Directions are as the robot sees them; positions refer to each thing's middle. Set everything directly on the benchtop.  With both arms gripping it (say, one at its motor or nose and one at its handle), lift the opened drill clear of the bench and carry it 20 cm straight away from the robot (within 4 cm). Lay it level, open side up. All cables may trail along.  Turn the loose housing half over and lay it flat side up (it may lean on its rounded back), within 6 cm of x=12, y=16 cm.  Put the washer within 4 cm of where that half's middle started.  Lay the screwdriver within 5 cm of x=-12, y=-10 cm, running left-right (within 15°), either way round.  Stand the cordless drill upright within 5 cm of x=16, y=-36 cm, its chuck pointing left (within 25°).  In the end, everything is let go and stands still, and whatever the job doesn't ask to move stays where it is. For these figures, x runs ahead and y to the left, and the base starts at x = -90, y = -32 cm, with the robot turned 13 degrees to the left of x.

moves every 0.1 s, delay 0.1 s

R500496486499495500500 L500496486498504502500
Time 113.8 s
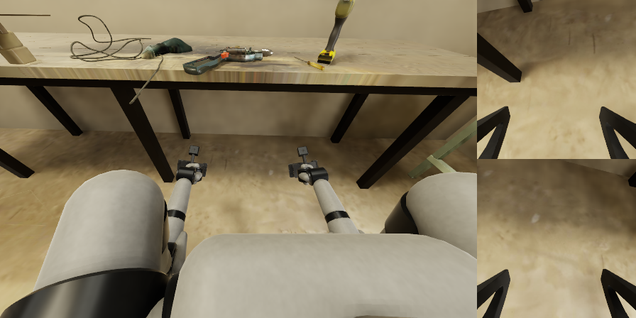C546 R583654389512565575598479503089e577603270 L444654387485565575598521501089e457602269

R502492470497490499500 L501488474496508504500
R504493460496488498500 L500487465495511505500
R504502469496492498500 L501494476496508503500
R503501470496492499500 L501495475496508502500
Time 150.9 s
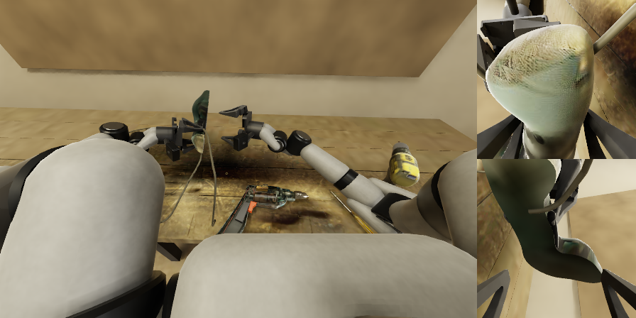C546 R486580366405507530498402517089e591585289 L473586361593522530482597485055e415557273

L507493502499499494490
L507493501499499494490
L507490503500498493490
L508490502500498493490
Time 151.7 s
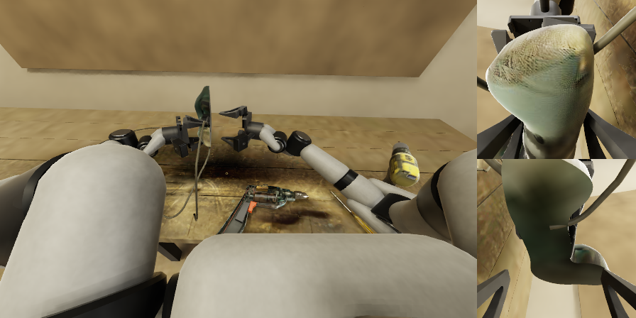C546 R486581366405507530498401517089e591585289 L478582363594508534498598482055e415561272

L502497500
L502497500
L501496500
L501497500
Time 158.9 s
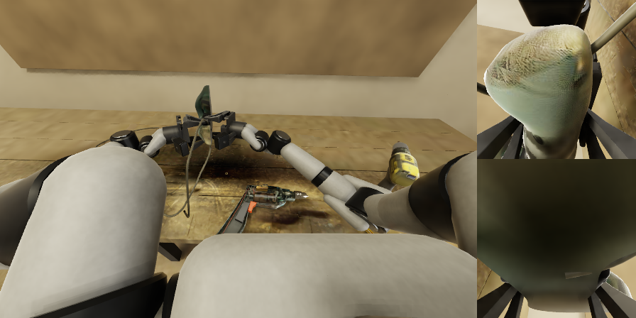C546 R472583370405507531498402518057e579587295 L478581363594506534500598481055e416563272

L500499500500500500525
L500499501500499500507
R501498503
R501498502
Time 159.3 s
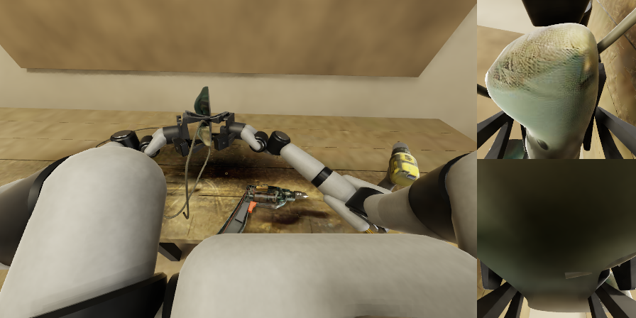C546 R472583369405508530498402519057e579587295 L479581363594506534500598482080e416563271

R501497502
R501497502 L485499496
R501498502 L471498491
R501498502 L461498488
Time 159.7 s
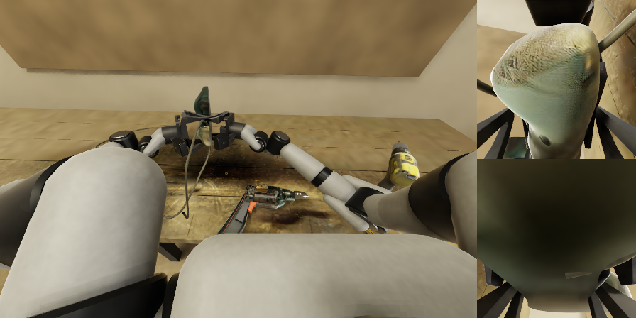C546 R472583369405508530498402519057e579587295 L476580362594505534501598483081e415562271

R502498503 L473504492
R502506506500504492490 L474509492495499504500e495494493
R503514509499506485490 L469508490492499506500e494486493
R503508507500504488490 L474509493494499507500
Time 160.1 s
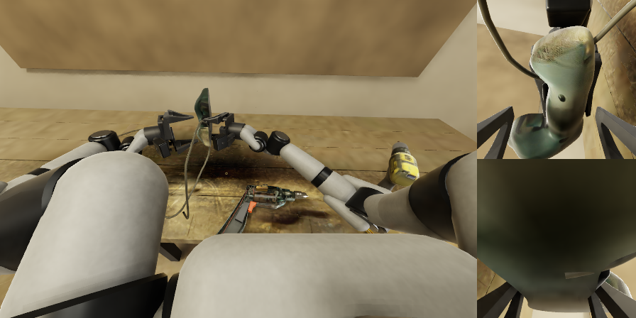C546 R472586370406514532492402521057e579586295 L465578358594506534501598481081e413559268

R504505508501505488490 L480511496491499510500
R504510510501506484490 L482514497486499512500
R503513510500507481490 L476512498485497516500
R505512512500507481490 L475506500486497516500
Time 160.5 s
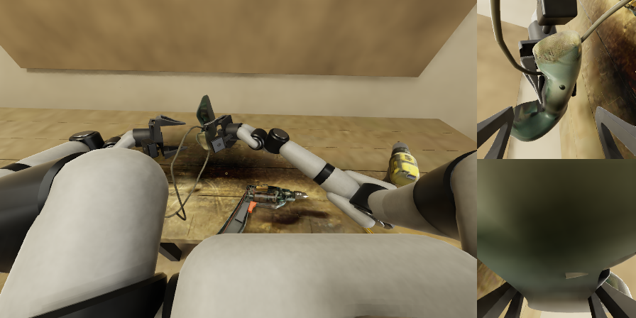C546 R472593372414534538473407524057e581584296 L457584356591522534490593465081e411551267

R504511511501507481490 L475507500486497516500
R504511512501507481490 L475511499485497516500
R503510512501507481490 L476510498485497515500
R503510513501507482490 L476508499486497515500
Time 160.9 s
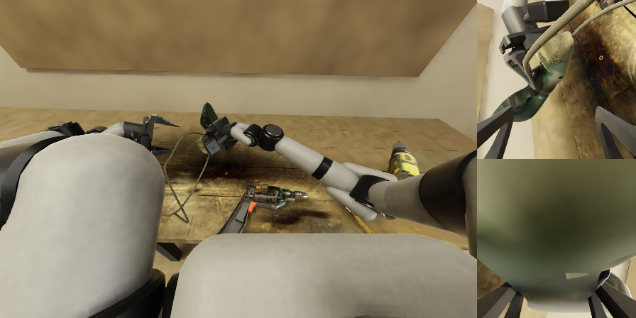C546 R474601375430556544451417528057e579579299 L449587356584546530475581447081e412541267

R504513514500507481490 L475509499485497515500
R504513513500507481490 L475510497485498515500
R503511513501508481490 L476510497485498515500
R503510513501508481490 L478510497485498514500
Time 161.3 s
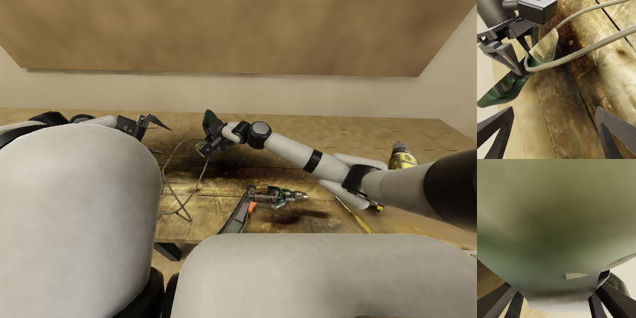C546 R475609379452574548433434534057e574575304 L440590355572566522463562431081e412536268

R503511513500507482490 L479510497485498514500
R503510514500507482490 L478511497484497514500
R503510514501507481490 L478510497484497514500
R501511511501507481490 L478510496485498514500
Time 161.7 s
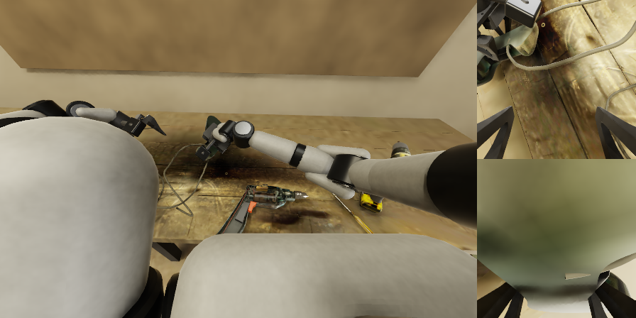C546 R477616382478584550421455542057e564570308 L431594355557582508457539418081e413535270

R499514508501505489490 L480509496486498513500
R499515506501502496490 L482508497488498511500
R501515505 L485506498490499509500
R503511504 L490503498494500506500
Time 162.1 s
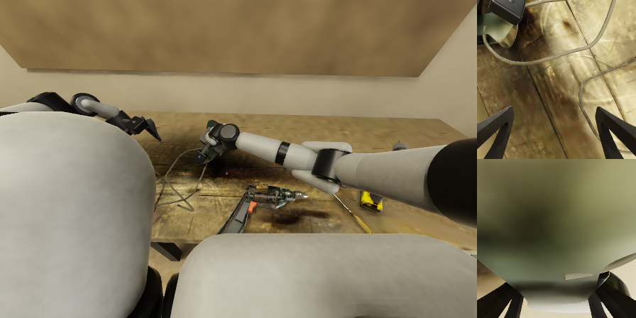C546 R477623384493586550418466546057e556568309 L425597354545589495455517412081e415535273

R500507502 L489504497493499506500
R498503502 L486505496492499508500
R498504502 L486505497492499508500e507495511
R500504503 L489503498493499507500e508493511
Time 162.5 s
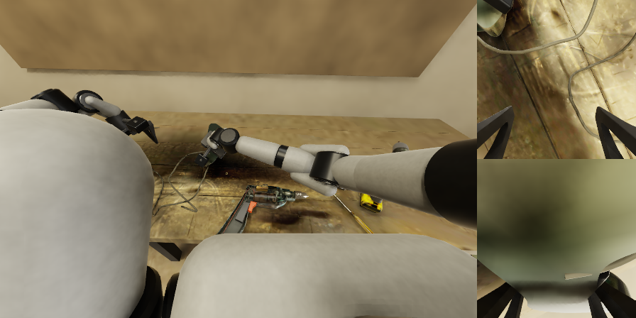C546 R477627385493586550418467546057e555569309 L421599354538592488456506410081e416536276

R501503503 L492501498495500505500
R500502503 L496499498497501503500
R500503502 L495501496
R500504502 L495501496
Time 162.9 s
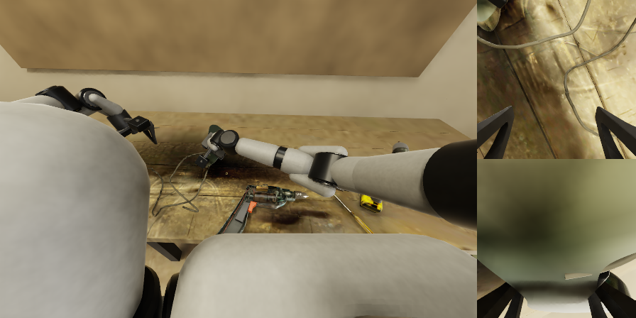C546 R478629385493586550418467546057e554570308 L420599354534593484456500410081e418535278

R500505502 L495500496e504492503
R500501503502501500528 L495500496e504492503
R499498502502500500528 L497498499
R500497502501500500526 L499498501
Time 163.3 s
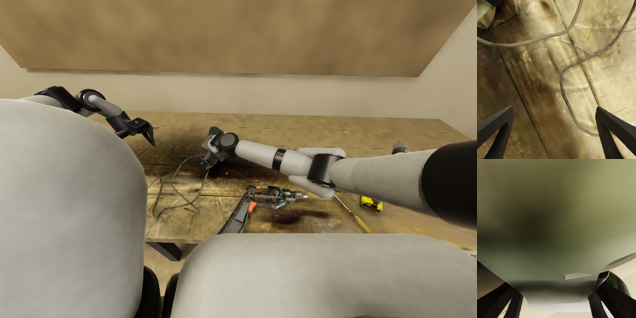C546 R477631385494586550418467546067e554571308 L419600353532593482456497410081e419534279

R501498502501500500507
R501498502 L497499499
R501498502 L497500498
R502498502 L497500498
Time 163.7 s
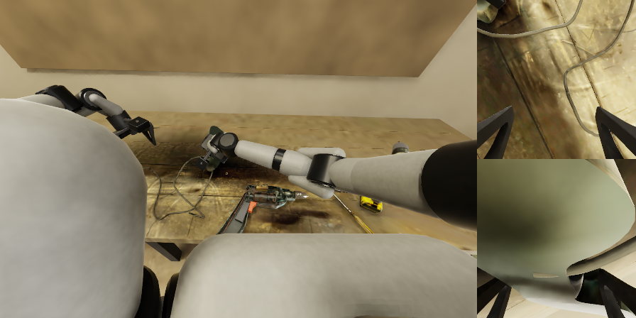C546 R477631385494586551418467546083e554571308 L419600353533593482456498410081e419533279

R502499502 L497499498
R501499502 L497500498
R501498502 L497500498
R501498502 L497500498
R501498502 L497500498
R501499502 L497500498
R501498502 L497500498
R501498502 L498499498
R501498502
R501498502
R501498502
R501499502
hold
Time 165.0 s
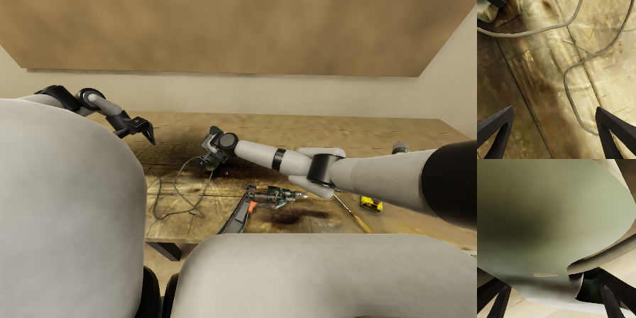C546 R477631385493586551417467545083e554571308 L419600353533593482456498410081e419533279

hold
R502499501
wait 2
R501485494
R502472488
R502463485
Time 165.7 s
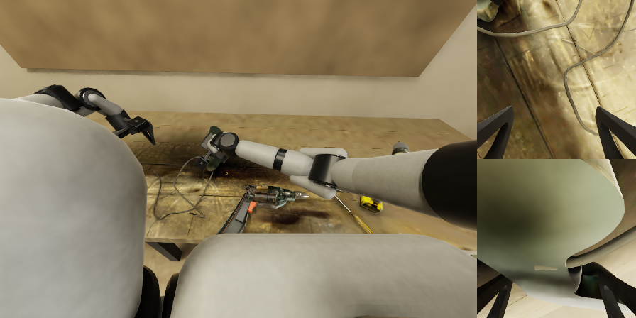C546 R478628384494585552417466545083e555570308 L419600353533593482456498410081e419533279

R502474490
R508479488499502500489
R515477483498503500489 Le505493504
R514475482498502500494 Le506492505
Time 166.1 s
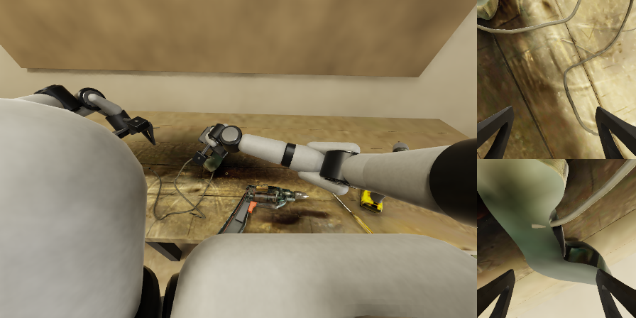C546 R479617379494585552418466546075e562568309 L418600352532593481456497410081e419533279

R521482485497506501500 L501497504
R530492483494510502500 L504495506503499498500
R535498481493511502500 L503498504
R536500482493511502500e528488495 L516501504502500501500
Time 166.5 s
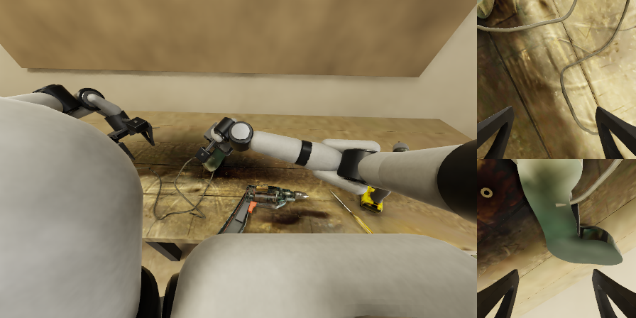C546 R487609373496587549423465554071e571566308 L418600352532593481456497410081e420531280

R535502480493511502500e527484495 L531503504503502503500
R536500482494510501500 L539502505504503505500e504482494
R525496490496507501500 L525498506504502503500e504485497
R525498488495508501500 L522497507505501504500
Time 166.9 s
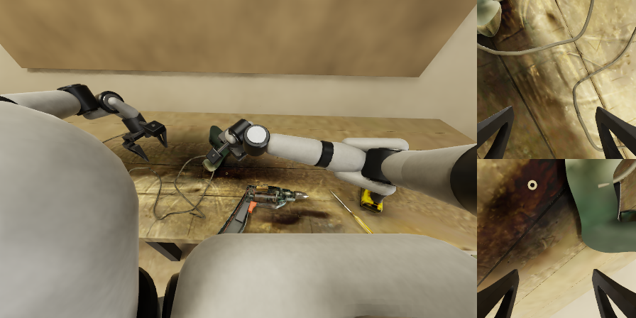C546 R500610366500590543433468567071e581562305 L430602353528594482453497412081e421527278

R529499484494510502500e521481494 L529499507505501504500
R534499481494510503500e525477492 L538502504504503505500
R527498489497507501500 L526501504503502503500
R525496489497507501500 L527500505504502503500
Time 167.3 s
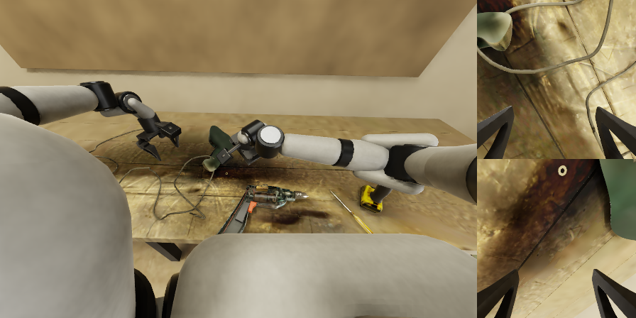C546 R511610361502593537443471577071e588557303 L440603354521597486451498413081e422524278

R527498484495508502500 L530502506504502504500
R534499480493510502500e522480488 L538503504504503505500
R527501486494508501500e515479492 L528501505503502503500
R525496489497508501500 L529501505503503502500
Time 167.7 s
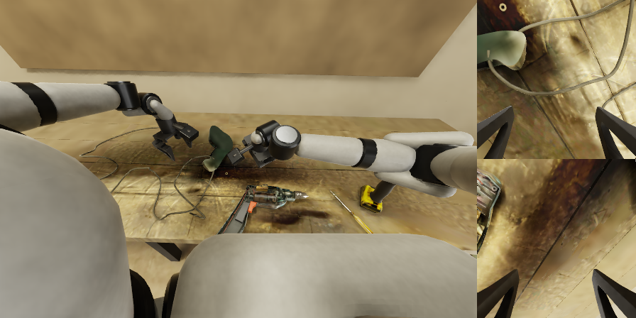C546 R522610355504595530452475584071e596553299 L452604356515598489449498414081e424522279

R526495486496509502500 L531502506504502504500
R533497482494511503500 L538503505505503505500
R526499487495508502500e515483488 L531501504504503502500
R526499487495508502500e514481487 L528501505503502503500
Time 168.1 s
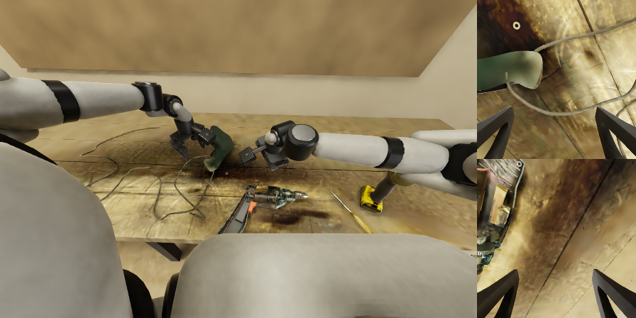C546 R532609350504597525463478590071e602548294 L464605357509599492446498416081e426522282

R529496485496509502500 L530504505504502505500
R536497482495511502500 L539505504504504505500
R524498489496508501500 L532502502503504502500
R524500487495508501500 L522505504503502501500
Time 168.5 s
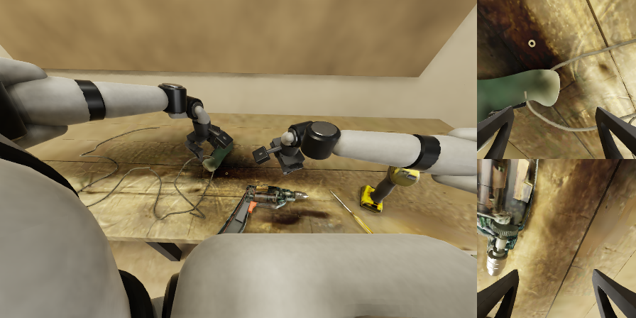C546 R543608345505598519474483595071e609543287 L475607358503600495443498418081e430523287

R527499483494509503500e514483481 L519509504503501502500e506509510
R536498481494511503500e516477474 L523513503502501503500
R526497488496508501500 L521511499
R522494490497507501500 L514513499
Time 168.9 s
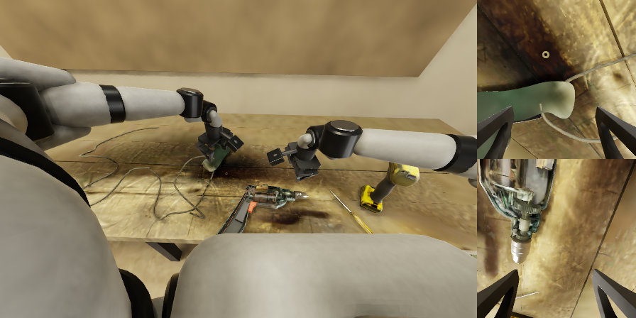C546 R554609339504599511486489599071e614538280 L483610360499600499442499419081e433526291

R525496484495509503500 L509519500
R533498482495511502500 L508524499
R525501485496508501500e505478482 L508517499
R517500487496505502500e501477486 L507513500
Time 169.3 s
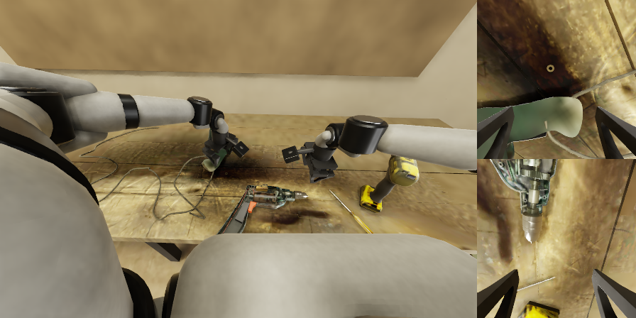C546 R563607335503600507499494600071e618533273 L486616359498600498441497419081e435529294

R516496491497505502500 L504512502
R521495495498506500500 L504514501
R516497494498505500500 L504512500
R511498494498504501500 L504509501
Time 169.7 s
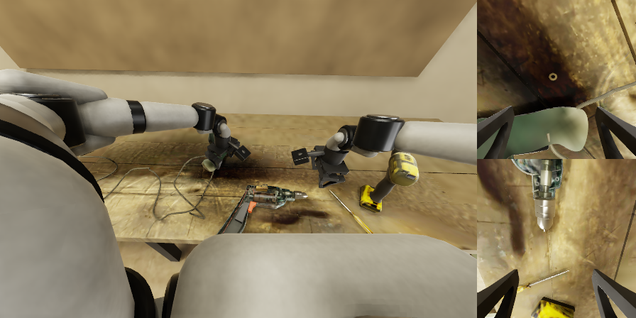C546 R569607331501600502505498600071e618526268 L488620360498600498441498419081e436532295

R509498496499503501500e497485493 L502508501
R507498496499502501500e496484494 L502507500
R507496497499502501500 L502507500
R505494500500502501500 L502506501
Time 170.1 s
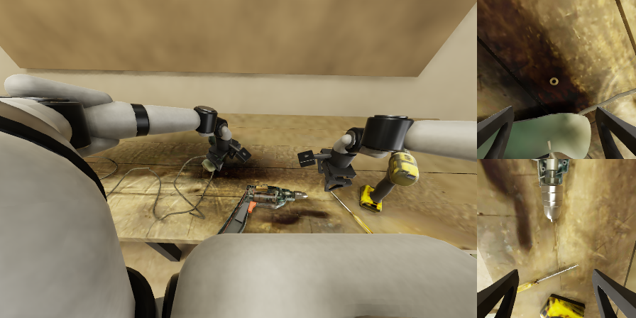C546 R573608329500600500509500600071e618523265 L488622359498600498441498419081e436533296

R508497497498503501500 L502507501
R506497499 L501505501
R503497500 L501504500
R500498499e497493499 L501502501
